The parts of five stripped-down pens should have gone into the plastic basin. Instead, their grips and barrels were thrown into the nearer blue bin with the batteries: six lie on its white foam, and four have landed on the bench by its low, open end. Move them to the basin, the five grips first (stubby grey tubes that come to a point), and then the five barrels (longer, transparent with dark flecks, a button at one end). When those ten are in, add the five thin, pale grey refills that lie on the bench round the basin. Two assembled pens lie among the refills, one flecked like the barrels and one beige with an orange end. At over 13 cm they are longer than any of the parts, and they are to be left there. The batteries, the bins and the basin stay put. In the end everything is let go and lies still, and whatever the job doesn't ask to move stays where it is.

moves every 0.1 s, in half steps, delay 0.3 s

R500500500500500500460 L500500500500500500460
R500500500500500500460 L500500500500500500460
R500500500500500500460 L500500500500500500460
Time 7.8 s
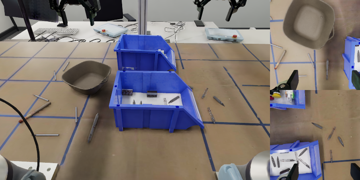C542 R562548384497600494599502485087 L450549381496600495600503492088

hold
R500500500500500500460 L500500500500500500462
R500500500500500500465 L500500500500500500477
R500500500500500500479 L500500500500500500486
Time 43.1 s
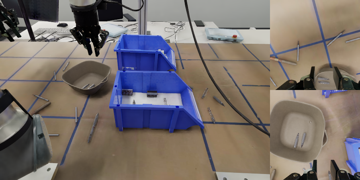C542 R458574381496599510596507474026 L371568406523597498531495595034

R656584388490458520500
R637580386494462519500
R614570395496468518500
R582554416498476514500
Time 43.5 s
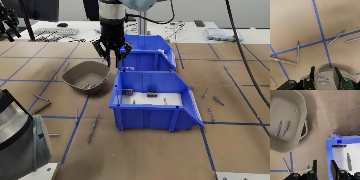C542 R477583371489599504599512489026 L371568406523597498531495595034

R553534444500484510500
R530520466499490506500
R514510482500494503500
R507504493
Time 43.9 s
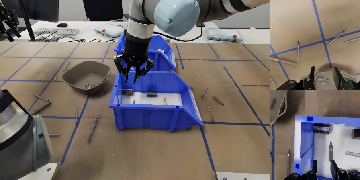C542 R491592359481598499598519503026 L371568406523597498531495595034

R502502496
hold
hold
hold
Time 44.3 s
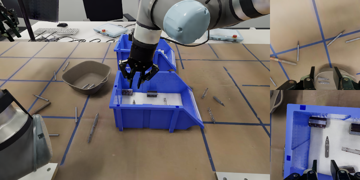C542 R494593356480598498598520506026 L371568406523597498531495595034

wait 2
R498512501
R498522501500502500500
R498534501
R500544500
R500548500
R500550500500502500500
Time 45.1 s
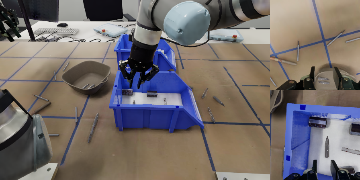C542 R494594356479598499598521506026 L371568406523597498531495595034

R502550499
R502552499
R502552499
R502552499500502500500
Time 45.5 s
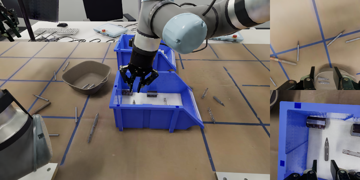C542 R494599356479598499598521505026 L371568406523597498531495595034

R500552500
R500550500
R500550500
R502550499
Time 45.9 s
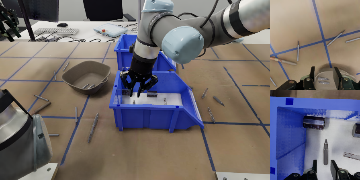C542 R494605356479598499598521505026 L371568406523597498531495595034

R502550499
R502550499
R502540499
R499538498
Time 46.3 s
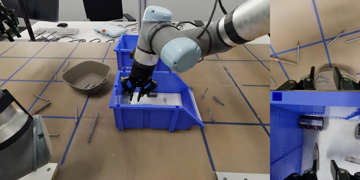C542 R494611356479598499598521505026 L371568406523597498531495595034

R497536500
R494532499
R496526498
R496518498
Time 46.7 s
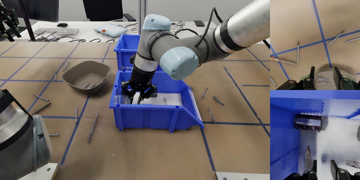C542 R494616356479598499598521505026 L371568406523597498531495595034

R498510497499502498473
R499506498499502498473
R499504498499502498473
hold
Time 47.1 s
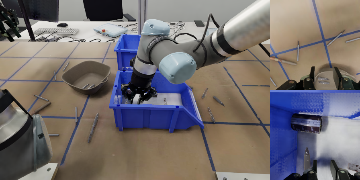C542 R494619356479598500598521504026 L371568406523597498531495595034

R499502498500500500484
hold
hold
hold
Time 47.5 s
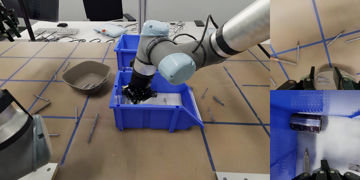C542 R493619356479598499598521503000 L371568406523597498531495595034

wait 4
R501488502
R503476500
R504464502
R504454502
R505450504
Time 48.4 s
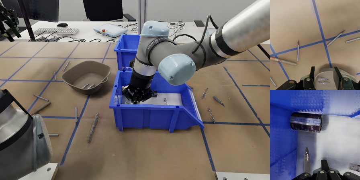C542 R493619356479598499598521504000 L371568406523597498531495595034

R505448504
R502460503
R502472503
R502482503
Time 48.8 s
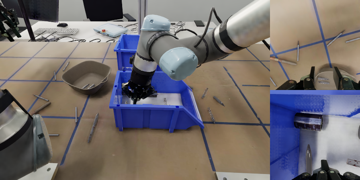C542 R494615355479598499598521504000 L371568406523597498531495595034

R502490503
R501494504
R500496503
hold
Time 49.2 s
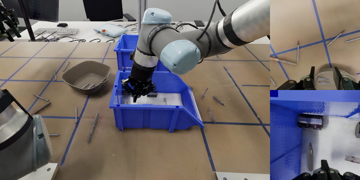C542 R494611355479598499598521504000 L371568406523597498531495595034

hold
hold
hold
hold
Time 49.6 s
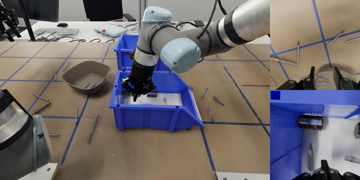C542 R494611356479598499598521504000 L371568406523597498531495595034

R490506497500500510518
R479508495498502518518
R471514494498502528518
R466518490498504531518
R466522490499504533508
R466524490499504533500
